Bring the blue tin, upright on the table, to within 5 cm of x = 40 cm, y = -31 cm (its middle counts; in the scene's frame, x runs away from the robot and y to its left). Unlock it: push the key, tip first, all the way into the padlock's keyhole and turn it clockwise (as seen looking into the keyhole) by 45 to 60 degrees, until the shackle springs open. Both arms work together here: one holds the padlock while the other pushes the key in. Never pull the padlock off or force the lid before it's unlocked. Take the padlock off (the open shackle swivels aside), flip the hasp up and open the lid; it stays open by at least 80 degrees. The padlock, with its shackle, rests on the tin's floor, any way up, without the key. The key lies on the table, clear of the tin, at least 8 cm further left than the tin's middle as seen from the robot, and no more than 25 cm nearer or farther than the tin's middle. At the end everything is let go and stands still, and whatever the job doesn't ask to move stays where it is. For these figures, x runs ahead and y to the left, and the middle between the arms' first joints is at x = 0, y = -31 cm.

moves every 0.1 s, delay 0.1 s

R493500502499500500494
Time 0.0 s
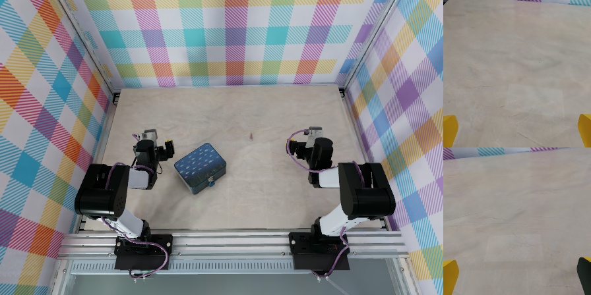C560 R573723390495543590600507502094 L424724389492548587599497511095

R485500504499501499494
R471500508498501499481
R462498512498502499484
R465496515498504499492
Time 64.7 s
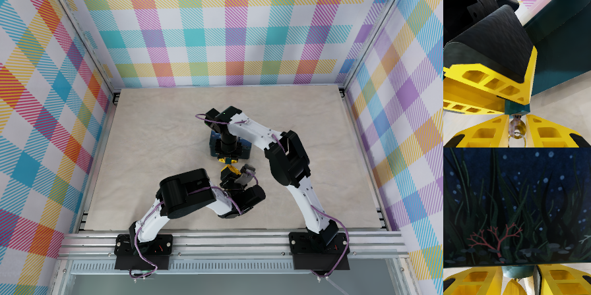C560 R498728367500599489599499487024 L499729364479516596573569505013

R500502496 L497499496490507476490
R500502497 L498499497490507474490
R501502498 L498499497490507474490
R501502498 L499500497490507473490
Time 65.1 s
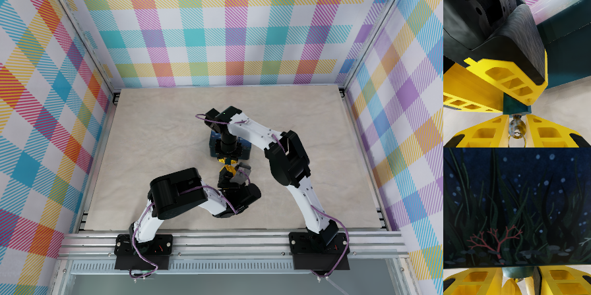C560 R497728367499599488599499487024 L498728363488526596586552497013

R501502499 L499500498491506472490
R501501500 L499499498491505471490
L499499498491505470490
L499499498491504473490
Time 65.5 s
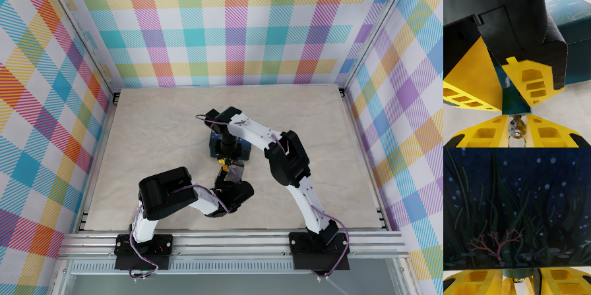C560 R497729366499599487599499487024 L498728362500534594595529489013

L499499497492504475490
L499500495494503482490
L499500493496502488490
L498501489497501492490
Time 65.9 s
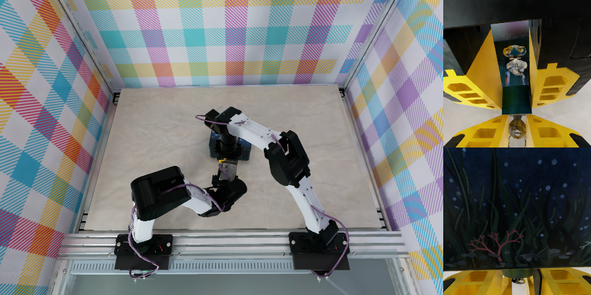C560 R497729366499599487599499487024 L498728362510538592599508486013

R501499501 L498502484497502494490
R502499502 L497503480497502496490
R502499503 L496504478497502498490
R503499505 L495504479497502499490
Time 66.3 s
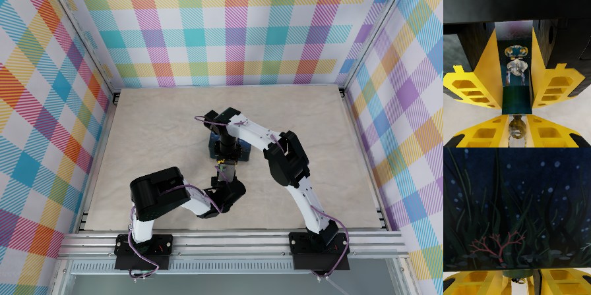C560 R497729364500599485599498488024 L498728360511538592599503487013

R501500507 L493505479
R500500510504501501490 L492506482498501502490
R500500512505500500490 L492506481498501503490
R500500513505500501490 L492507480498501503490
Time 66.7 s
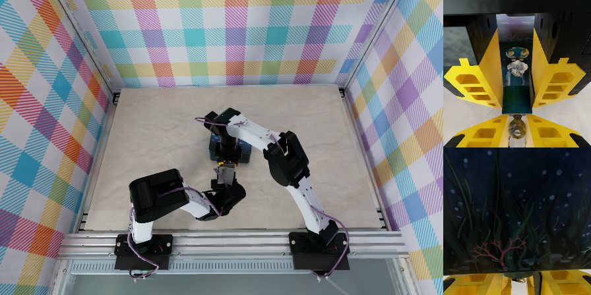C560 R497729362500598482599498488024 L498728358512537592599500487013

R500500513505500501490 L492507478497501503490
R499500512506500501490 L492507480497502504490
R498500512506500501490 L492507483497502505490
R498500511505500501490 L492507484497502505490
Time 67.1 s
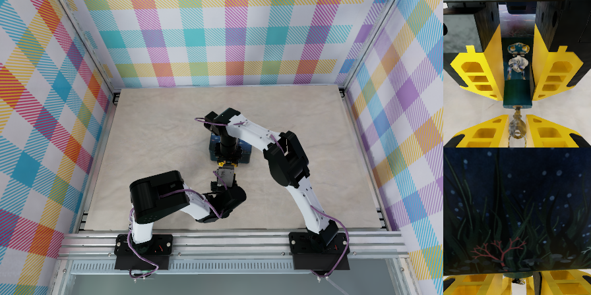C560 R497729363501599484599497488024 L498728356512537592599500487013

R498499508503500501490 L493505486498502504490
R499499504 L493504487498502504490
R499498502 L493505487497502504490
R499498501 L495503490498502504490
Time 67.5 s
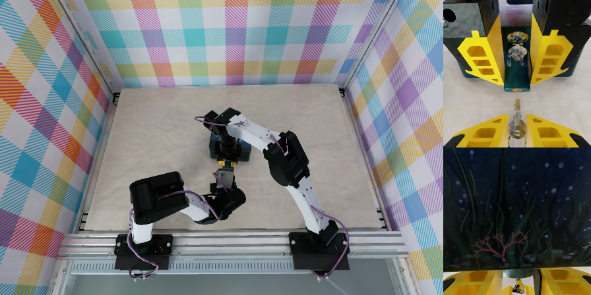C560 R497729365501599487599498488024 L497729354513538592599501486013

R499498500 L496503494498501503490
R498498499 L496504497499500503490
R498498499 L497503499
R498498499
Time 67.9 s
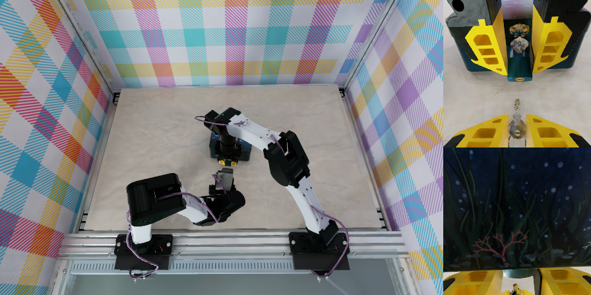C560 R497729365500599487599498488024 L496729353512539591599503486013

R498499499
R499500498
R500500498
R501501498
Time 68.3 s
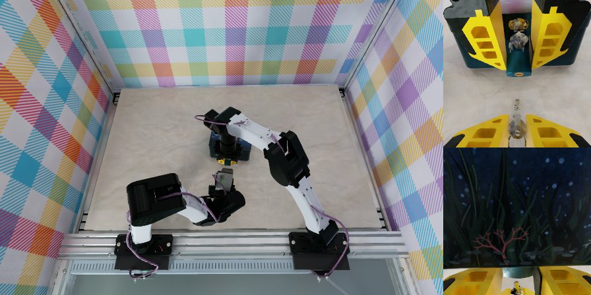C560 R497729366500599488599499488024 L496730353512540591599503486013

R501501498
R501501498
R501501498
R501501498
R501501498
R501501498
R501501498
R501501498
R501501498
R501501498
R501500498
L492497501499503500490
L483493502497506500490
R500502498501500500490 L473488505496510501490
R500504499502500500490 L472482509494513499490
R500505499503500500490 L474483510494515499490
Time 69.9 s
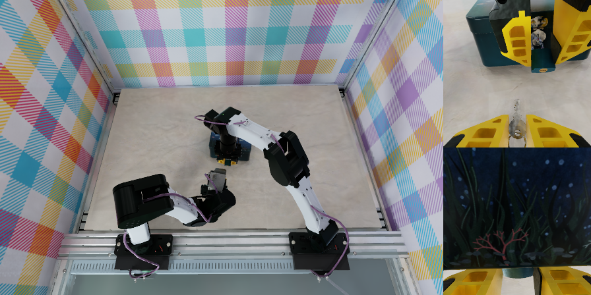C560 R498729365501599487599498488024 L485727353514543589598505482013

R498507499507500500490 L477489513494518500490
R496508501511500500490 L479497516493520502490
R494505503513501501490 L483501516493520502490
R492502504514501502490 L487503518494521501490
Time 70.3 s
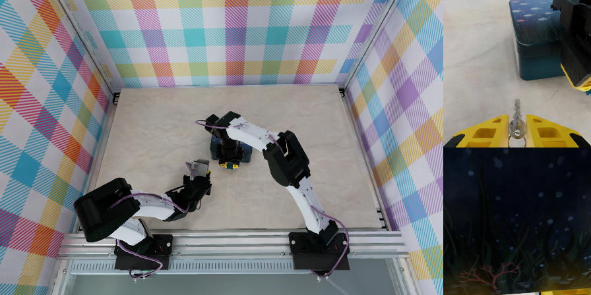C560 R499734364503599489599495488024 L472724359520549585597504475013

R492502503513501502490 L490505520495522501490
R492503502513501502490 L489507521495522501490
R492500501510501502490 L491505523496522499490
R492499501508501502490 L492506524497523498490
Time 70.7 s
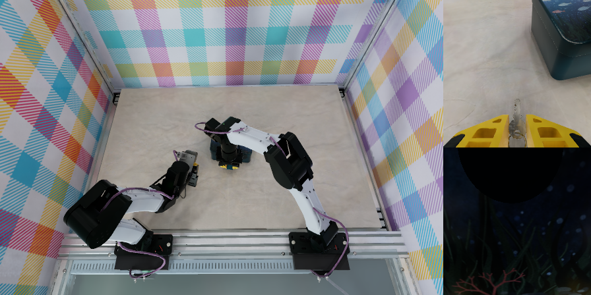C560 R499735365503600496599496488024 L462726366525555580594505467013

R492498500506501502490 L497504522498522498490
R492498500506501503490 L503503522501520497490
R492498499505501503490 L509501521504519496490
R492498499505501502490 L510501518504516496490
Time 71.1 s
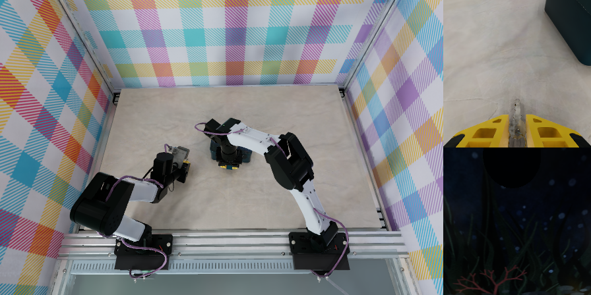C560 R499736365503600499599497488024 L455733370532562572590503457013

R493497499504501502490 L509499517505513495490
R495497500503500502490 L509495518507511495490
R497497501 L508495519508509495490
R499497502 L507495517507508495490
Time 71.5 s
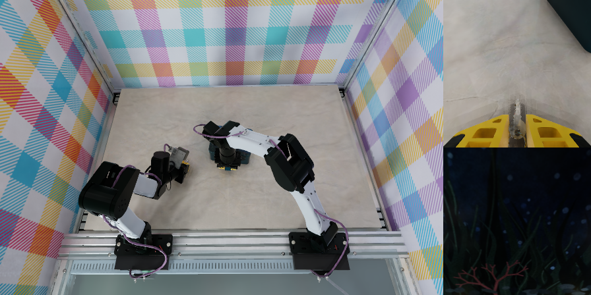C560 R497736364502600502599498488024 L453739371537564567587501451013

R499497502 L508494517507507495490
R499497502 L508494516507507495490
R499497502 L508497514506506496490
R499497502 L507498511505506496490
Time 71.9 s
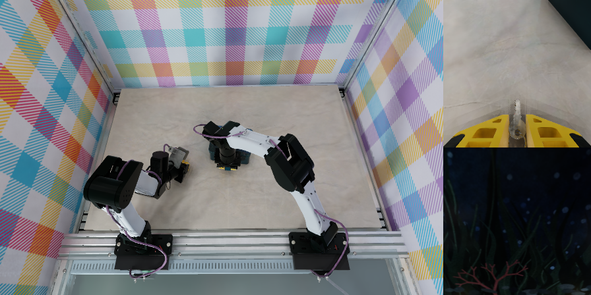C560 R497736364502600502599499487024 L453739373539561569586501449013

R499497502 L506500509504505497490
R500497502 L506502508503505497490
R500497501 L505502507502505497490
R500497501 L505501506501505497490
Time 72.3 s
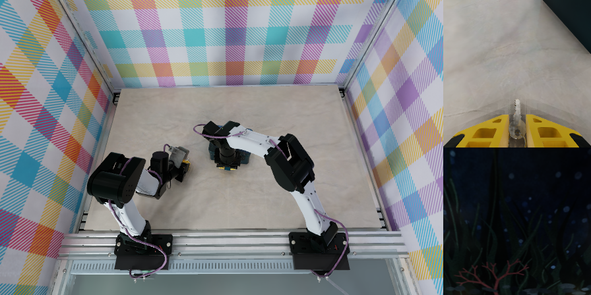C560 R497736364501600502599499487024 L454740374540559570586502449013

R500497501 L505501504500505497490
R500498501 L505501504500504498490
R500498501 L505501504500504498490
L504501504500504498490
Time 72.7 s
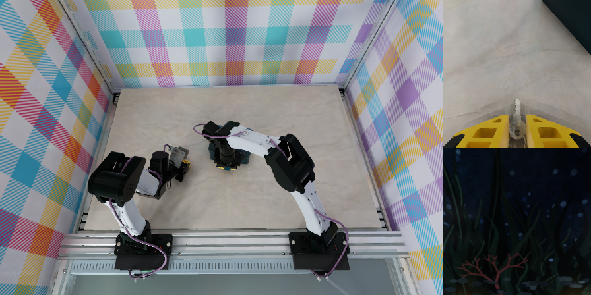C560 R497735364501600502599499487024 L454740374541559570586502449013

L504501503500504498490
L503501501500503498490
L503501500
L502501499
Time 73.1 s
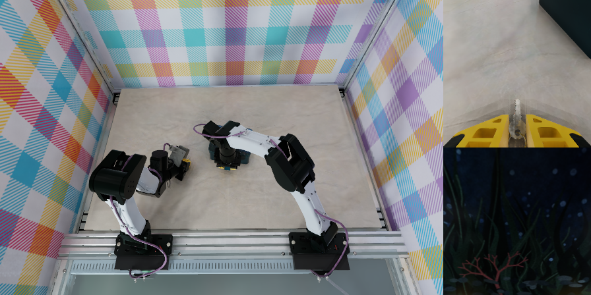C560 R497735364501600502599499487024 L455740376544557569584501446013

hold
hold
hold
hold
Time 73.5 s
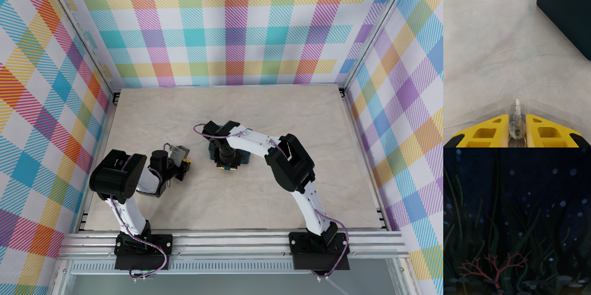C560 R497735364501600502599499487024 L455740376544557569584500446013

R501499501502499498490 L500501499499500500509
R502500501504497497490
R503501502508493494490 L500501500499500500516
R504502502512489491490 L500501500499500500516
R505503501513486488490 L499501500499500500513
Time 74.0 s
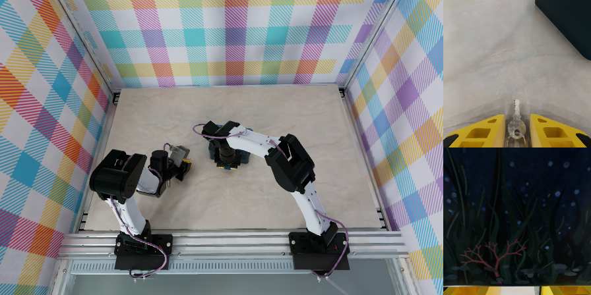C560 R497735365504600507600497491024 L455740375545557569584500445028

R506506502513485486490
R508507503511485484490 L498496499
R510507503510485482490 L498490498
R511508503509485481490 L497478496499502501500
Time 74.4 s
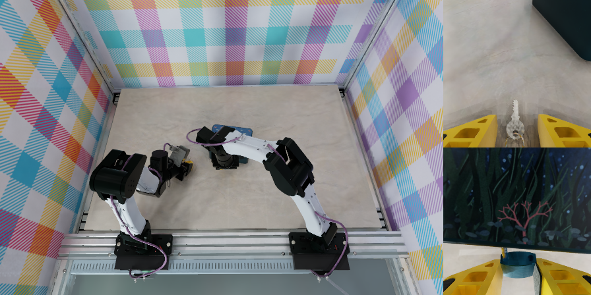C560 R497734365512598519599488503024 L455740375545558568583500445032

R512508503509485479490 L497466495499504502500
R513509504509485478490 L499454498500511502500
R512511504509485477490 L502451500499518503500
R512513505511486477490 L503457496496524504500
